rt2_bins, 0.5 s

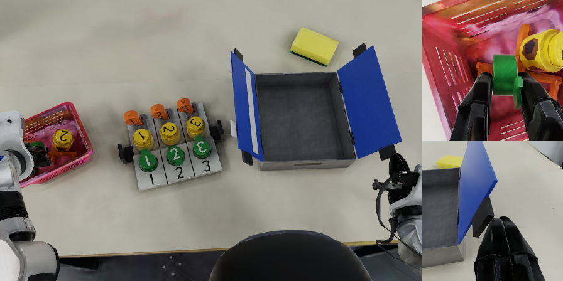R 285 -295 102, 96 -13 -23, -14 -99 -3, 0. L 351 398 54, 55 10 -83, 12 -99 -4, 18. Camera 76 54 682, 41 -2 -91, -4 -100 0

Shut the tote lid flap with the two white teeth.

0 128 180 124 128 127 128 255 127 128 127 127 127 127 148
